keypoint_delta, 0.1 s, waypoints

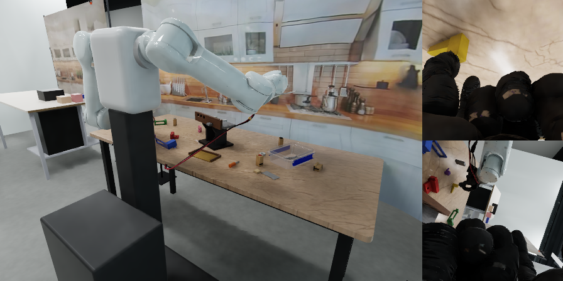R 55 132 1163, -97 -17 -15, 20 -38 -90, 60, tips -26 -114 197, -25 -189 196, 6 -121 123, 17 -127 123, 27 -118 106. L -422 439 1485, 26 87 41, -81 -4 59, 24, tips -3 119 195, -10 156 199, 3 115 136, 20 117 137, 34 114 113. Camera 485, 0 34 94, 100 0 0

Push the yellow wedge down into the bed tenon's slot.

R500500500499502504501498496t501500500i501501500 L504520503498500500506499497t501501500i500500500m500500500l500500500
